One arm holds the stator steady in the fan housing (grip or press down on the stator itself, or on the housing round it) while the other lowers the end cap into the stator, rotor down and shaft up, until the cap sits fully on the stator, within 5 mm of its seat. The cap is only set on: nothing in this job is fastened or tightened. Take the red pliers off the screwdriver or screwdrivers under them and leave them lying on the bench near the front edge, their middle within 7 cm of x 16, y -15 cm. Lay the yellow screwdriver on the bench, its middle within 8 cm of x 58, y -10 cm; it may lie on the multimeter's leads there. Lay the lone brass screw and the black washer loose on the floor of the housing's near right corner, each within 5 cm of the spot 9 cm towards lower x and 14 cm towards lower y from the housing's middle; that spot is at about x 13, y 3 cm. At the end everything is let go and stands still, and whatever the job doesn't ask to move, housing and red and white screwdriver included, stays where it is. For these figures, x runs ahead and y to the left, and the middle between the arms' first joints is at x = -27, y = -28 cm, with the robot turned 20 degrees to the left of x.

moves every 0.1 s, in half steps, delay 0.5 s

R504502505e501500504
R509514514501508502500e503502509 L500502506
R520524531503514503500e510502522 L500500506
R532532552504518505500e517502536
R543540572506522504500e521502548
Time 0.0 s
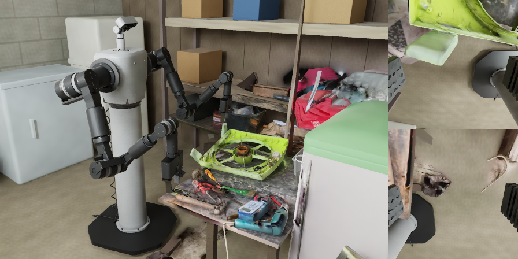C520 R476693588499600500466499406080e412674603 L548682791494600504465501406080e492669801

R549544589506526504500e525502559
R552546604504528505500e528498566
R555544618502528506500e530496572
R555544629502528506500e531492576
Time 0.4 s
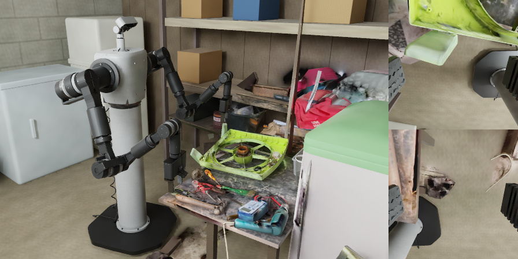C520 R480696592499600501460500409080e414674606 L548682791494600504465501406080e492669801

R554540638501528504500e530488578
R549532642499528503500e528484579
R542526642497526503500e526482578
R537520638496522501500e524478574
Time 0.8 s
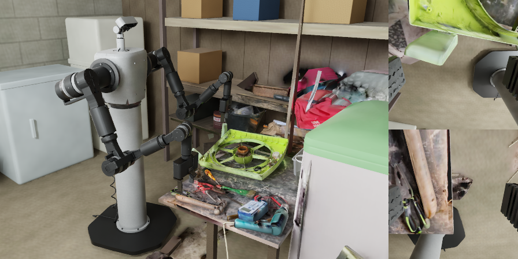C520 R491704611497600504441502419080e419673619 L548682791494600504465501406080e492669801

R532514631496520499500e520478567
R525510618497518497500e515478560
R519506601497516497500e513480553
R513506583497514499500e511482543
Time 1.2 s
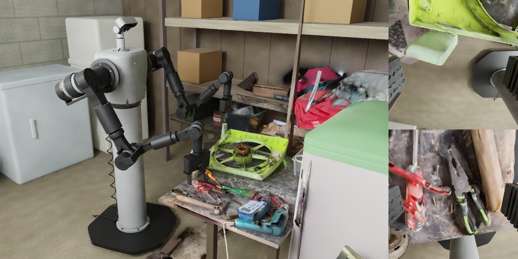C520 R503712638497600505424501435080e425671634 L548682791494600504465501406080e492669801

R507502561497508499500e507486531
R501502533497504499500e504492516
R498504511e501498504
R497506499
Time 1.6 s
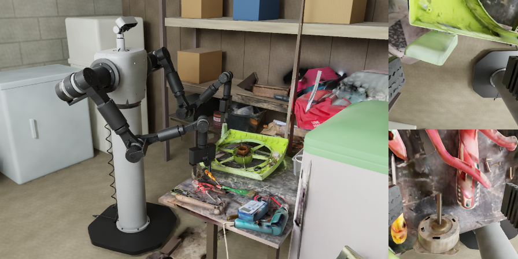C520 R510714664499600502415501448080e430666648 L548682791494600504465501406080e492669801

R496508495
R496508495
R496506495
R495506493
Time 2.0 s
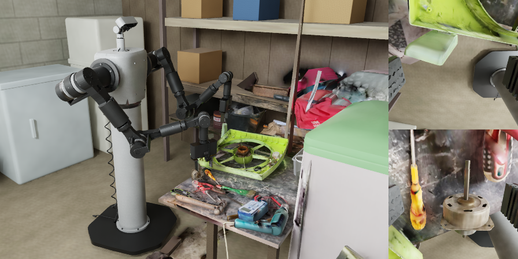C520 R512713676501600502412502452080e431664654 L548682791494600504465501406080e492669801

R497504497
R497504499
hold
R490508497501500502460
R483516493501500502460
R478522493503500501466
R483516493503500501484e492514460
R490520495500500500492e497508456
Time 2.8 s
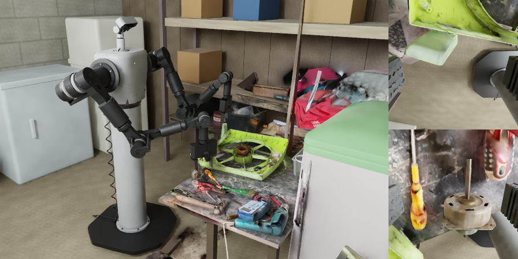C520 R513713676501600501412502452080e431664654 L548682791494600504465501406080e492669801

R495526487
R492530494
R493522498
R496522499e503500478
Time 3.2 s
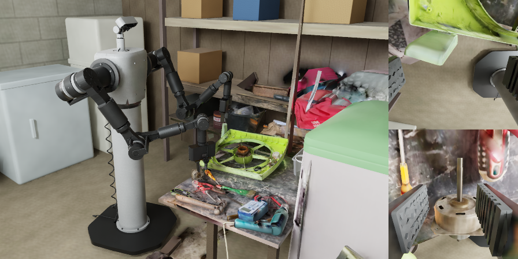C520 R509716676500600503412501453036e429666653 L548682791494600504465501406080e492669801

R500526500e505500473
R500530494
R499528496
R497526499
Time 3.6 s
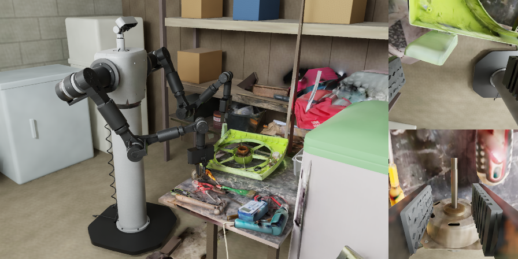C520 R508721674501600502412502453031e428668647 L548682791494600504465501406080e492669801

R498518501
R498512501e506496481
R498510501e507496478
R500506494498500501469
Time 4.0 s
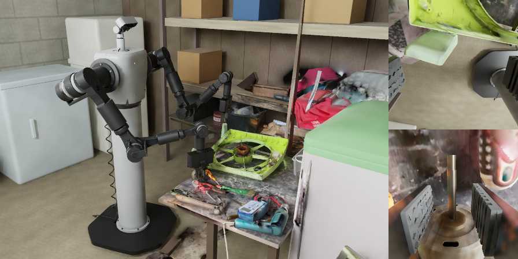C520 R508726675501600502412502453031e427668644 L548682791494600504465501406080e492669801

R501500497500500500469
R500500500500500500485
R500500500500500500494
R500500500500500500494
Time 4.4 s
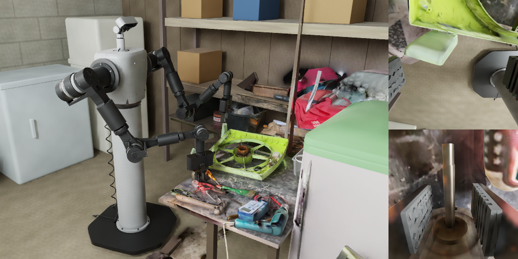C520 R507730675500600503412501453031e427668643 L548682791494600504465501406080e492669801

R500500500500500500494
R500488500
R500476500
R502470499
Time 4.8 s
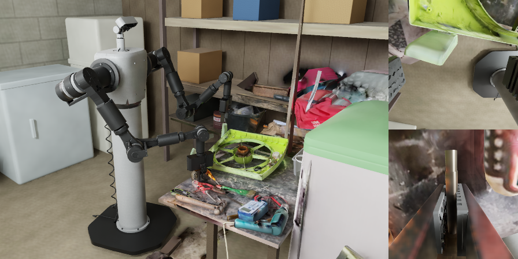C520 R508730675500600502412501453006e428668642 L548682791494600504465501406080e492669801

R502470499
R502472499e513490483
R502472499e514490480
R503474497
R504486499
R502496499
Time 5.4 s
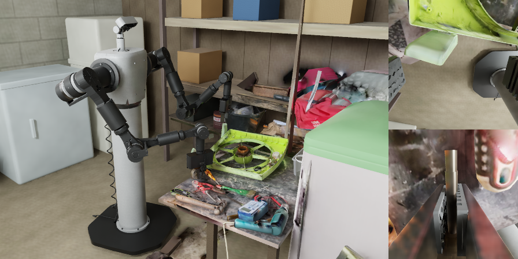C520 R507726674499600502412500453006e428668641 L548682791494600504465501406080e492669801

hold
hold
R507492508498494494494 L502500487501496502500
R514486516499490490494 L502500476499490504500
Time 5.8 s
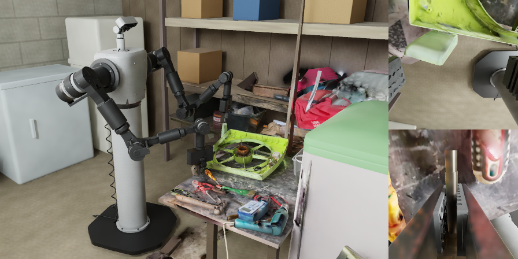C520 R507721674500600502412501453006e430666639 L548682791494600504465501406080e492669801

R518486519497486486494 L502500470498490505500
R516488515498488488494 L503498471498490505500
R514486516496488489494 L501498472499490504500
R515486518495486487494e505494485 L502498470499490504500
R516484520497486486494e506494481 L502498470499490504500
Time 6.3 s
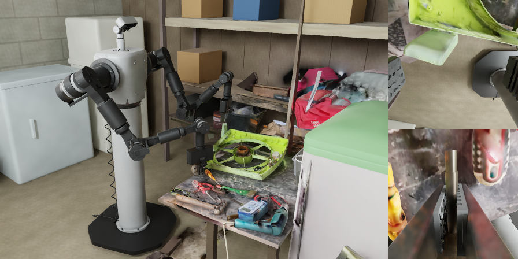C520 R508720674502600501413502451006e430666638 L548682790493600504467501406080e492669800

R517486511495488487494 L503498471499492504500e511490494
R517486513495488487494 L503498471498492505500e512490498
R515486518497486486494 L503500473499490504500
R515486518497486486494 L503498471500488506500
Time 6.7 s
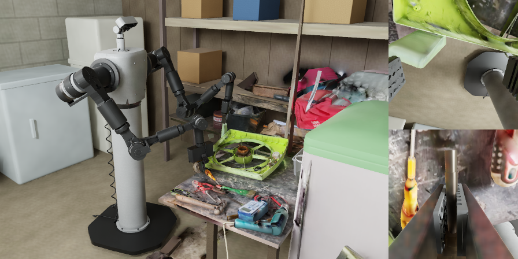C520 R511718678511599500419509443006e430666638 L548682785489599503474500403080e493666795

R514488516496488489494 L501498472500490506500
R516488515496488489494e508492487 L503498471498492505500e509490497
R517486517497486486494e509492484 L502498470498490505500e511492500
R518486515495484485494 L504498475499490504500
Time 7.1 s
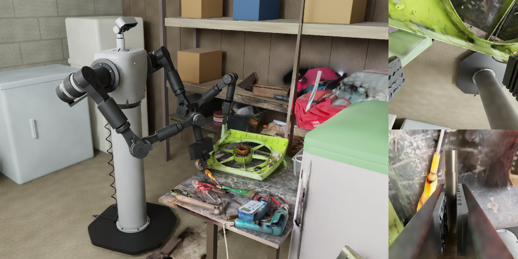C520 R515714682521598499426515435006e431666636 L548682778485599501481498402080e494664792

R516488515495486487494 L502498476499492504500
R515488518496488489494 L502500476499490504500
R517488517497486486494 L502498470499490504500e510490499
R518486519497486486494 L501498468499490504500e514490503
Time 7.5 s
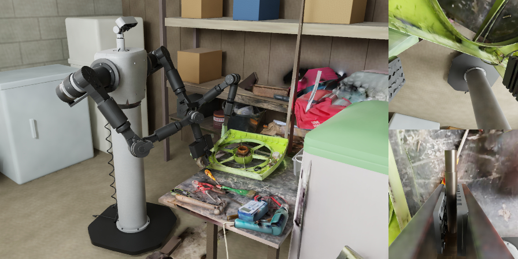C520 R518712686530595499434520428006e431665635 L548682772481598499489496401080e495662789

R516488515496488489494 L505498477501492504500
R517490517495486487494 L504498475499490504500
R518490519496486484494e505494483 L503498471498490505500
R516490520497486486494e507492483 L502498470498490505500e511490500
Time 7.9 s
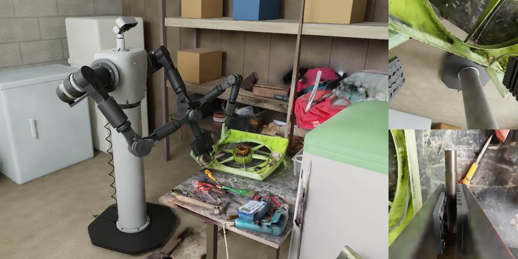C520 R522709690539592500444524421006e432665633 L549682767478597497497496400080e496660787

R515490514495486487494 L501498472499490504500e513492508
R516490515495486487494 L501498474501492504500
R517490517495486487494 L504498475499492504500
R517490517497486486494 L503498471498490505500
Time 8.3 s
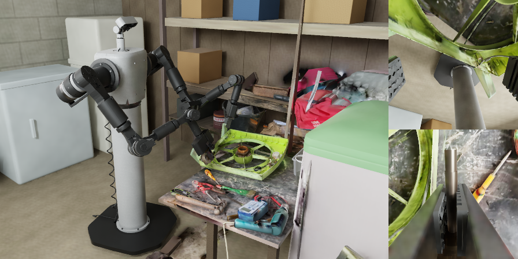C520 R525707694548587502455527415006e432664632 L550682762475597495505496400080e498657786

R517492517497486486494 L503498471500490506500e512490504
R517492517495486487494 L501498472500490506500e517490511
R517492517495486487494 L504498475499490504500
R517492517497486486494 L504500475499490504500
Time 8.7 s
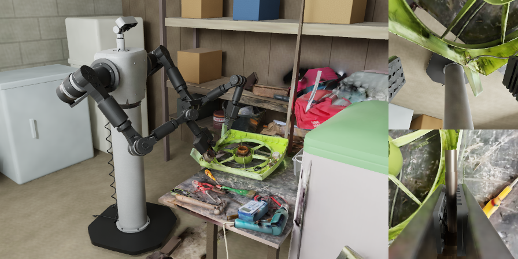C520 R529704698557582505467528410006e432663630 L550682756472596493512496401080e500655785

R517492517497486486494 L503498471499490504500
R517494517495486487494 L503498471499490504500e513490506
R518494519495486485494 L501498472499492504500e515492512
R518492519496486484494 L503500478499492504500
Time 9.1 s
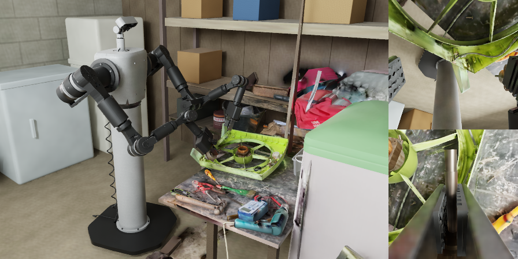C520 R532703701564576509480528406006e432663628 L550681750468594490520496402080e502653784

R515494518497486486494 L504500475499490504500
R515494518495486487494 L503500471499490504500
R517492517495486487494 L503502471499490504500e513490508
R519492517495486487494 L501504472499490504500e516492515
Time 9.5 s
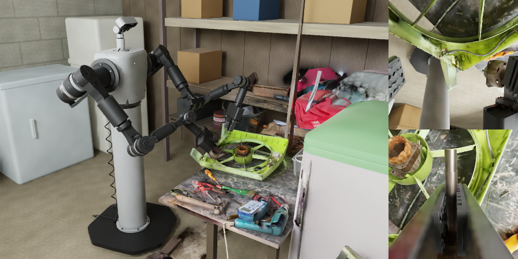C520 R536701706570569515493527404006e433663627 L550681743466593486527496404080e503651783

R517492517495486487494 L503506480499490504500
R517492517496486484494 L503508478499490504500
R517494517496486484494 L501510474499492504500
R517494517495486487494 L502510476499492504500e512492509
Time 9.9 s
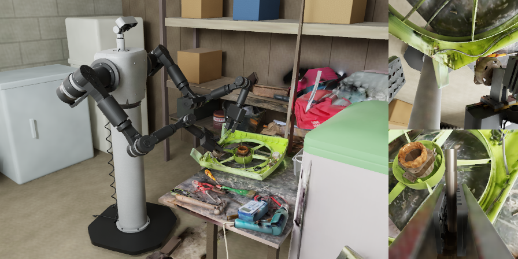C520 R539700710576562520506525403006e433662625 L551681738464592483534496406080e505648782

R517492517495486487494 L502512476499492504500e515492514
R519492517497486486494 L504514482501492504500
R517494517497486486494 L502514482499492504500
R510496509497492492494 L500508487
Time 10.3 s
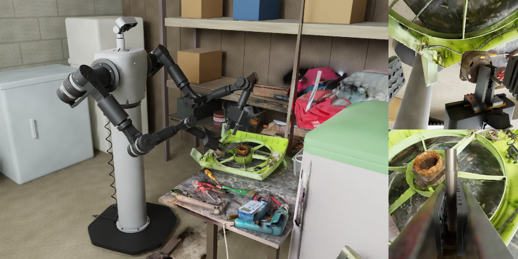C520 R543698714579554527519521404006e434661624 L552683734463591480541498409080e506647783

R509496507497494492494 L500508487501496502500e512496515
R511494513497492491494 L501510485501494504500e515494518
R511496513497490492494 L503512490501494502500
R510494511497490492494 L503506497
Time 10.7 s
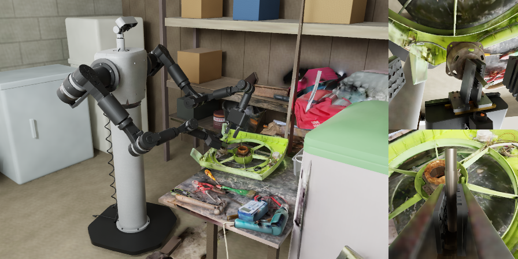C520 R547696718582547534531515406006e435659623 L552686728461589478547498412080e508646784

R512494509497492491494
R510494509497494492494 Le512496515
R508496510498494494494 Le513496519
R508496510500494494494 L502502506
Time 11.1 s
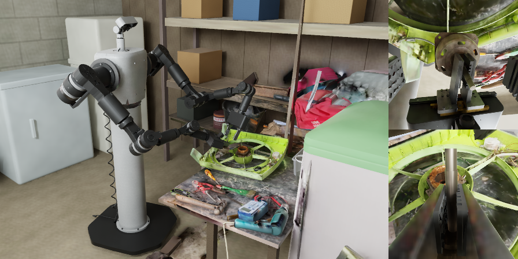C520 R549696720582543538537511408006e437658622 L552688724460588476550499413080e509645785

R506496506498494494494
R506498506498496494494
R506496506498496494494 Le515494518
R505498507499496496494 Le516492520
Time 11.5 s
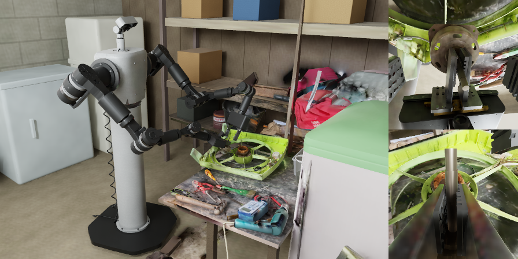C520 R550695722582539542542508410006e438656622 L552688723460588475551499414080e510645786

R504496505499496496494 L502502506
R504496505
R504498505499498498494
R504498505499496498494
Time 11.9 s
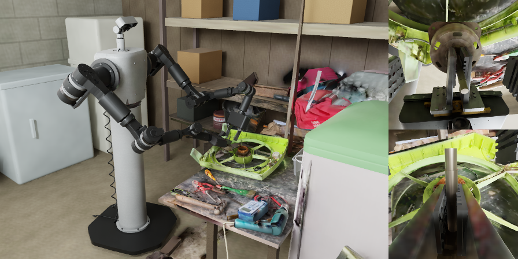C520 R552694723582536545547505412006e440655622 L552688724460588475551499414080e511645787

R503498503499496496494 Le514492516
R505496502 Le514492516
R503498503499498498494 L504500505
R502498506501496497494
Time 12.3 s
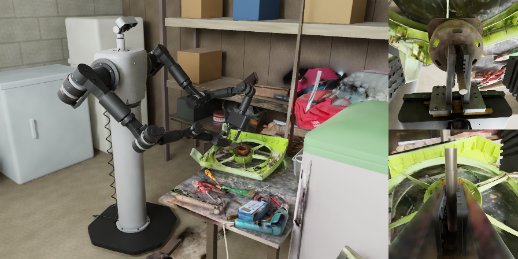C520 R553694724582534547549503413006e440654623 L552688724460588475551499414080e512644790

R504498505499496496494
R503498503
R504496505499498498494
R504496505501496496494 Le511492513
